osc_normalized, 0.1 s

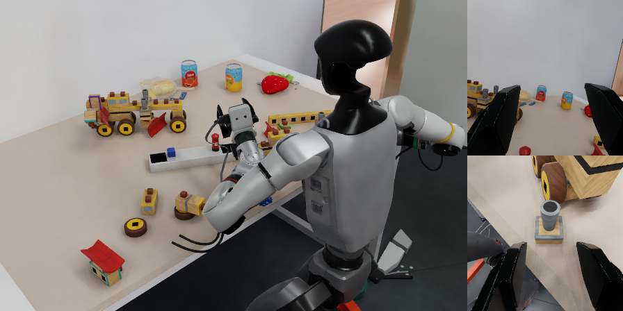R 179 -117 33, 56 66 -50, 76 -65 0, 46. L 305 61 217, 85 -34 40, -43 -89 17, 58. Camera -525 738 754, 65 -54 -54, -64 -77 -1

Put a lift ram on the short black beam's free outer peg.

[0.000, 0.000, 0.000, 0.000, 0.000, 0.000, -0.11, 0.000, 0.000, 0.000, 0.000, 0.000, 0.000, -0.42]
